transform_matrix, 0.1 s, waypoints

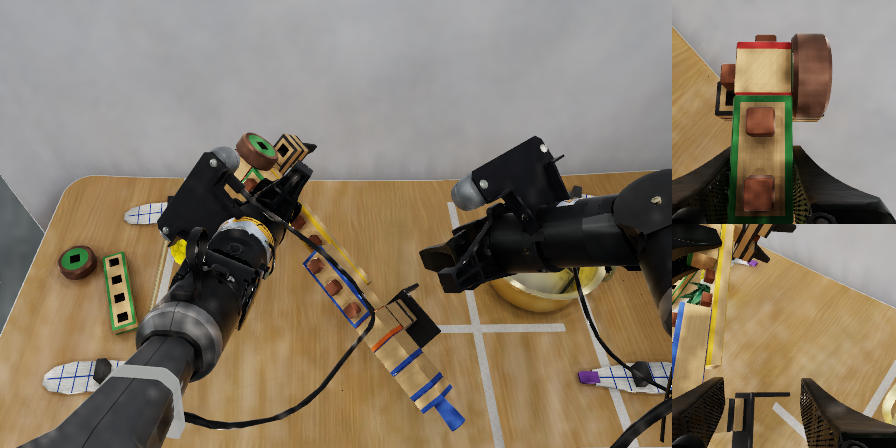R 269 -77 198, 42 56 -71, 65 -74 -20, 50. L 354 121 176, 88 -12 -47, 31 -61 73, 31. Camera -51 43 661, 60 0 -80, 0 -100 0
right matrix: 0.635 0.647 0.423 0.269 0.377 -0.737 0.561 -0.077 0.675 -0.197 -0.711 0.198; gripper: 0.050
left matrix: 0.368 0.310 0.877 0.354 0.786 -0.607 -0.116 0.121 0.496 0.732 -0.467 0.176; gripper: 0.031

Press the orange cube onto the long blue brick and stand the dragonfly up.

right matrix: 0.633 0.642 0.431 0.267 0.380 -0.744 0.549 -0.080 0.674 -0.184 -0.716 0.200; gripper: 0.051
left matrix: 0.558 0.284 0.780 0.334 0.577 -0.808 -0.118 0.097 0.597 0.516 -0.615 0.187; gripper: 0.018
